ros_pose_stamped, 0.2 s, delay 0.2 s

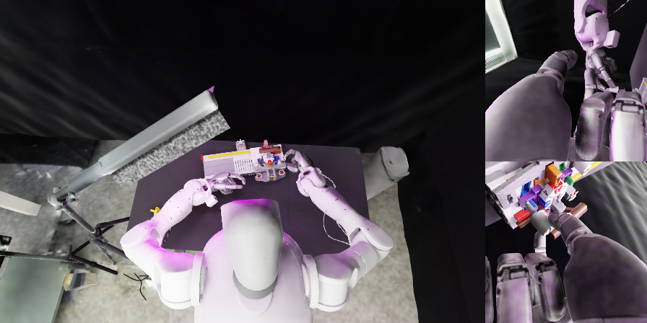R 543 -160 121, 33 63 -71, -86 50 5, 18, tips -42 -82 196, -42 -109 197, -26 -79 97, -5 -80 91, 14 -85 82. L 388 43 178, -37 -89 26, 68 -45 -58, 23, tips -41 86 192, -41 117 192, -22 83 95, -3 85 90, 15 90 78. Camera 7 29 1301, 40 1 -91, 1 -100 -1
right_pose: {position: {x: 0.5428, y: -0.1601, z: 0.1215}, orientation: {x: -0.454, y: 0.805, z: 0.209, w: 0.321}}
right_gripper: {position: 0.0182}
right_thumb: {thumb_x: -0.0419, thumb_y: -0.0818, thumb_z: 0.1961}
right_index: {index_x: -0.0418, index_y: -0.1089, index_z: 0.1967}
right_middle: {middle_x: -0.0255, middle_y: -0.0787, middle_z: 0.0970}
right_ring: {ring_x: -0.0045, ring_y: -0.0804, ring_z: 0.0908}
right_little: {little_x: 0.0140, little_y: -0.0847, little_z: 0.0818}
left_pose: {position: {x: 0.3876, y: 0.0425, z: 0.1775}, orientation: {x: 0.373, y: 0.482, z: -0.764, w: 0.211}}
left_gripper: {position: 0.0231}
left_thumb: {thumb_x: -0.0415, thumb_y: 0.0855, thumb_z: 0.1918}
left_index: {index_x: -0.0409, index_y: 0.1174, index_z: 0.1923}
left_middle: {middle_x: -0.0222, middle_y: 0.0832, middle_z: 0.0954}
left_ring: {ring_x: -0.0031, ring_y: 0.0850, ring_z: 0.0897}
left_little: {little_x: 0.0154, little_y: 0.0899, little_z: 0.0781}

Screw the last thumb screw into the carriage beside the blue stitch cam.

right_pose: {position: {x: 0.5581, y: -0.1663, z: 0.1079}, orientation: {x: -0.422, y: 0.827, z: 0.169, w: 0.331}}
right_gripper: {position: 0.0000}
left_pose: {position: {x: 0.3878, y: 0.0424, z: 0.1776}, orientation: {x: 0.373, y: 0.482, z: -0.764, w: 0.211}}
left_gripper: {position: 0.0246}
left_thumb: {thumb_x: -0.0414, thumb_y: 0.0858, thumb_z: 0.1917}
left_index: {index_x: -0.0408, index_y: 0.1171, index_z: 0.1922}
left_middle: {middle_x: -0.0222, middle_y: 0.0833, middle_z: 0.0953}
